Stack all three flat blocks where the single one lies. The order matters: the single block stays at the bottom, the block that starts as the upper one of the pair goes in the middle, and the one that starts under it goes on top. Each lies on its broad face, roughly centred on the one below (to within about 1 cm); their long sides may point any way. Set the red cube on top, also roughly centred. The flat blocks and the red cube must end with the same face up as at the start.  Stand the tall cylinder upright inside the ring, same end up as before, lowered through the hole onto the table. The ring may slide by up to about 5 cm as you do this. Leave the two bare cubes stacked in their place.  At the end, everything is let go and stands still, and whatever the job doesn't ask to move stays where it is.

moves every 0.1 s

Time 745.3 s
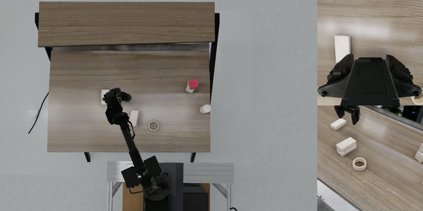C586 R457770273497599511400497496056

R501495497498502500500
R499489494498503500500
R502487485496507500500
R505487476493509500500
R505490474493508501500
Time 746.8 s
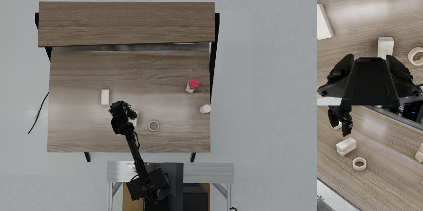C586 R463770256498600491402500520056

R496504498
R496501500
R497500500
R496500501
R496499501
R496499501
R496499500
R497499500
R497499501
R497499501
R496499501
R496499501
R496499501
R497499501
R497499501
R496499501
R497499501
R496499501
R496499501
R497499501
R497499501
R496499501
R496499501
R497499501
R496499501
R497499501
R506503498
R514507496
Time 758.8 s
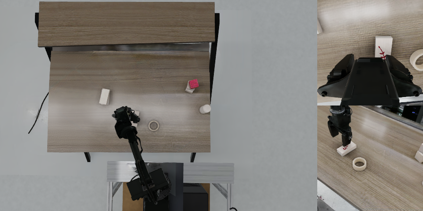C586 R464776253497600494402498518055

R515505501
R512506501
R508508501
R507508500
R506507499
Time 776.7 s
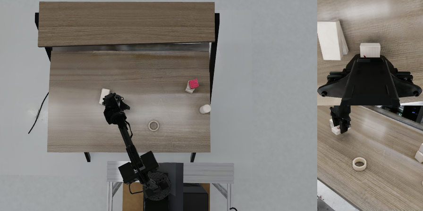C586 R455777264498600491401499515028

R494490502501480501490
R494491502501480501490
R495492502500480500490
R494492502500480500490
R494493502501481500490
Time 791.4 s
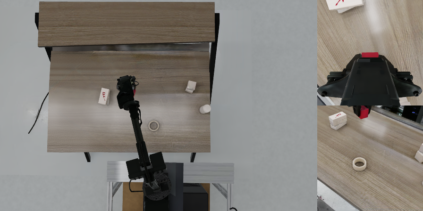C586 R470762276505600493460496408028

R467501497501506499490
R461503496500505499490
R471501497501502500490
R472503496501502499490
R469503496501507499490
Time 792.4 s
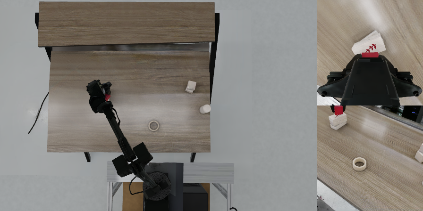C586 R446767273505600492440496420028

R489507500501503500490
R493502501
R498502501
R499504502
R500506502
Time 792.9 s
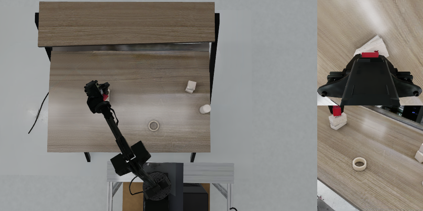C586 R443769273504600494438497422028

R501506502
R502506502
R502505501
R501502501
hold
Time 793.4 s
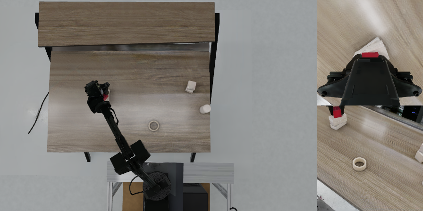C586 R443771274503600494438497422028

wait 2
R501501501500499499529
R501501501500499499529
R500500500500500499523
R500499501501500500505
hold
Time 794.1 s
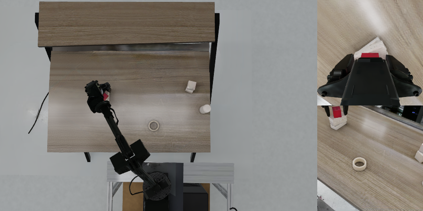C586 R443772273504600493438497422055

R501498501
hold
R500489501
R500480501
R511471500500505499500
R521462501501510500500
R528466500502512501500
R536475500502514500500
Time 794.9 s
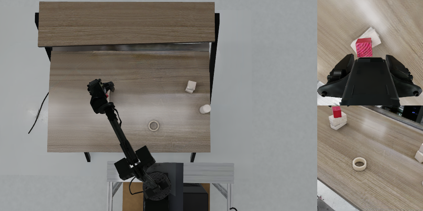C586 R449760273503600494430498429055

R540481497500514499500
R526488497500508499500
R526490497500508500500
R532490495500510500500
R539487495500513500500
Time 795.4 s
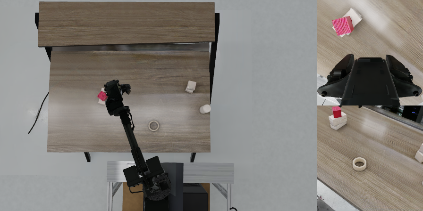C586 R463755272502600493420498440055

R528490498501509500500
R528492496500508499500
R533492494499510499500
R539490494500512500500
R528492496500509500500
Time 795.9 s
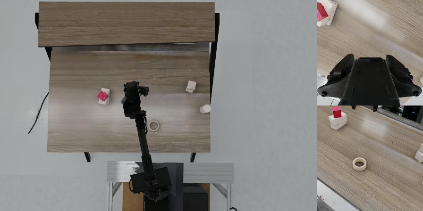C586 R477752270502600494411498454055

R528493495500508500500
R533493493499509500500
R539492493499512500500
R527493495500509500500
R526494494500508500500
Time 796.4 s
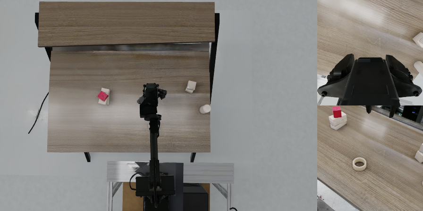C586 R490750269501600494406499467055

R532494493500509501500
R539494492499512501500
R527495494499509500500
R526496494499508500500
R532495493500510501500
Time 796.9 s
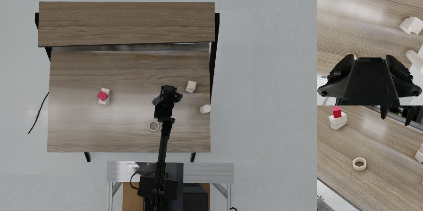C586 R504749267500600493402498481055

R539494492500512501500
R527495494500509500500
R525497495500509500500
R527497495500510500500
R528497495500510500500
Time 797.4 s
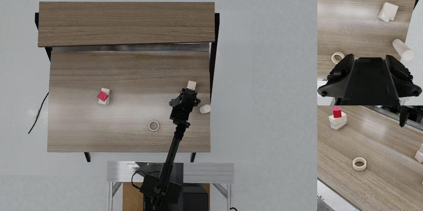C586 R517748264499600494400499497055

R523498495500508501500
R519500495500508501500
R515501496499507501500
R513501497499506501500
R510500498500506501500
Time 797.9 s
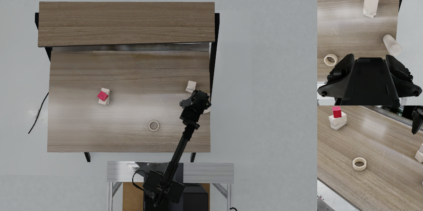C586 R525749263498600493400498507055

R507499498500505500500
R503501500500503500500
R500504501
R499506501500502500500
R499505500
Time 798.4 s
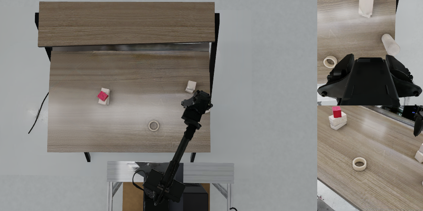C586 R526750263497600493401498511055

R499502500
hold
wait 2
R510504498
R520508496
R528515495
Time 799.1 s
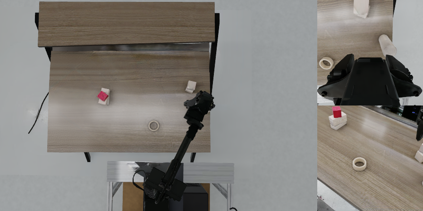C586 R530753262498600493401499511055

R531518495
R521513496
R513514497
R508516499
R506515498
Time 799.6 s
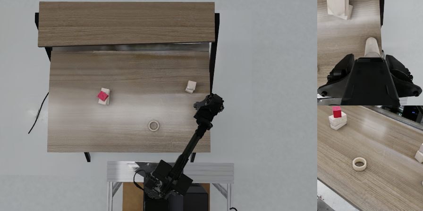C586 R537760262498600493401499512055

R503514498
R502512499
R501510499
R501508499
R501505499
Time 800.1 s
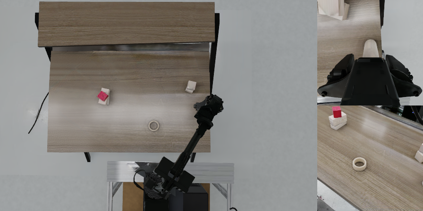C586 R538765261498600493401499513055

R499505500
R498506500
R497506501
R498504501
R498501501
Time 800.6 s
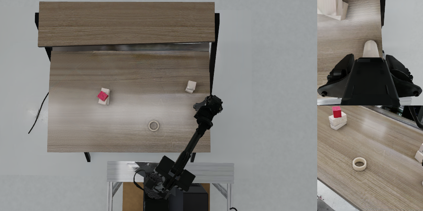C586 R538768261498600493401499513055

hold
hold
hold
R500500500501500501460
R500500500501500500460
R499500500500500500460
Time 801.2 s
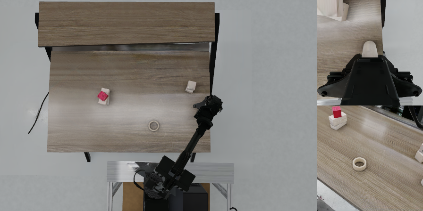C586 R538768261497600494401498513029

R499500500500500500472
R500500500500499500472
R500500500500499500472
R497490500
R494481501500500499490
R483480497502500496490
R472480493504499494490
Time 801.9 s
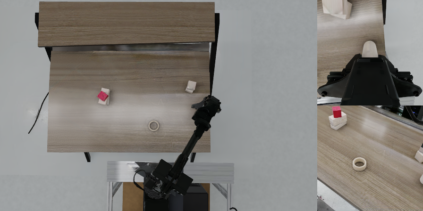C586 R534764260498600494401499516029

R468481492504497494490
R466486492505497494490
R465489490505498494490
R464490490504497494490
R476492495503497495490
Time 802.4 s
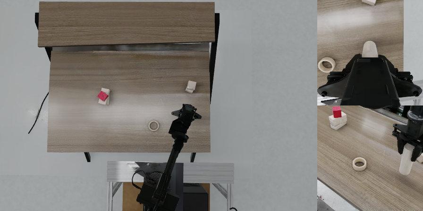C586 R518760255507600498401507515029

R475494494503497496490
R470495491504498495490
R463494489504496494490
R474495494503496496490
R474496494503496496490
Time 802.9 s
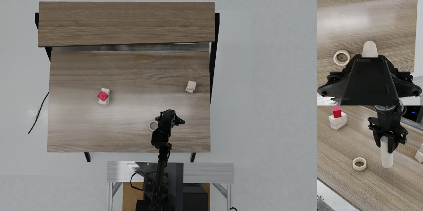C586 R505759251514599502402514516029

R470498491504498495490
R465498490504495495490
R476497494503495497490
R480499495502496497490
R482501495502499496490
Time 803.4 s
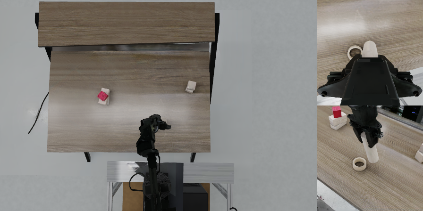C586 R494759248521597508403519517029

R482502495502497497490
R485501495502496497490
R488500496501497497490
R491499498501498498490
R497501498
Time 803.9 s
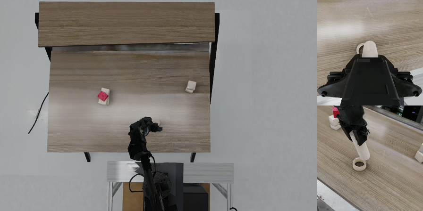C586 R488760246523597511404522516029

R501505498
R502506499501499498490
R502506499
R501504500
hold
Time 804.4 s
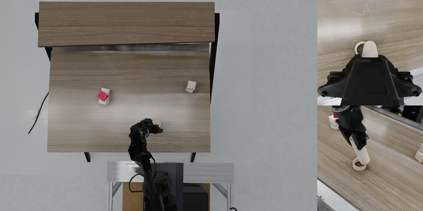C586 R489763245525596510404523516029

hold
hold
hold
hold
hold
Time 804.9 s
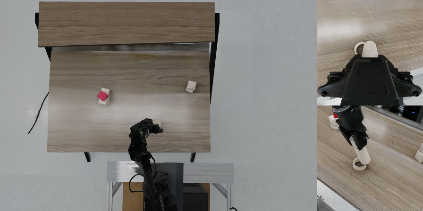C586 R489763245526596511404524515029

R495503499
R491507498
R491508496
R492508495
R493506495
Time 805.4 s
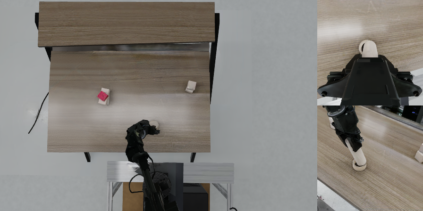C586 R486765244526596511404524516029

R492504495
R493502495
R493502496498499501490
R497503498495499506490
R501504500492499510490
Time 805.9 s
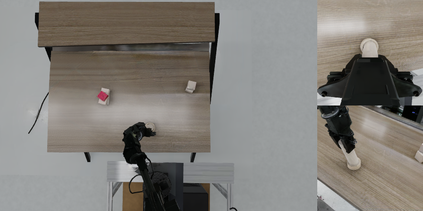C586 R482767241520598507403520511029

R507503504492502511490
R511503505493504511490
R511502506495504509490
R510501506496504507490
R509501506496503506490
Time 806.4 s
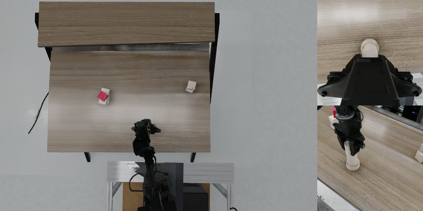C586 R485768243504600497401504510029

R508501506496502506490
R508501506496502506490
R506501504497502504490
R504501502499503501490
R503500501
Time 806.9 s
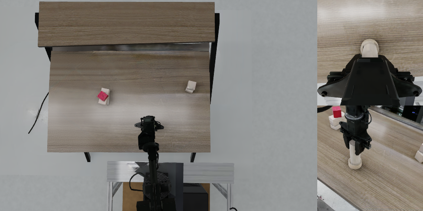C586 R486768245498600494401498510029

R502501500
R502501499
R502500499
R502500500
R502500500
R502500500
R502501499
R502501500
R502500500
R502500500
R502500500
R502500499
R502501499
R502500500
R502500500
R502500500
R502500500
R502501499
R502501500
R502500500
R502500500
R502500500
R502500500499501501528
R502500499499501501528
R502500500499501500523
R502500500499501500505
hold
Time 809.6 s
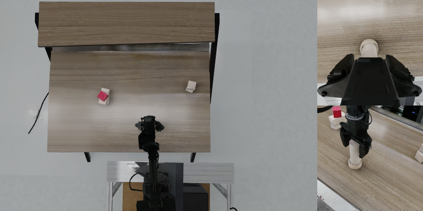C586 R486768245498600494401498511055

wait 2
R501491500
R501483500
R496471496
R491464490
R488473488
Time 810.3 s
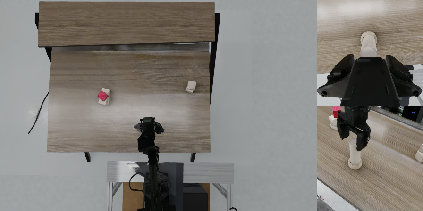C586 R486759243498600492401499514055

R488485488502498501500
R489492488
R491495490
R493496491
R494497491
